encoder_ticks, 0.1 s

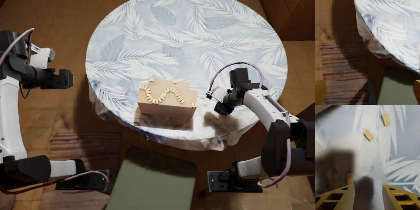R joints 2 84 53 -41 -8 -56, 309 -278 79, 30 15 -94, 83 -53 18, 29. L joints 13 77 98 -83 8 11, 279 353 305, 48 -2 -88, 1 -100 3, 93. Camera -112 -23 841, 48 3 -87, 2 -100 -2
2065,3009,2656,1582,1961,1409,29,2196,2928,3164,1101,2136,2168,93

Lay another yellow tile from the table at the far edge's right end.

2053,3039,2637,1588,1940,1390,30,2196,2928,3164,1101,2136,2168,94
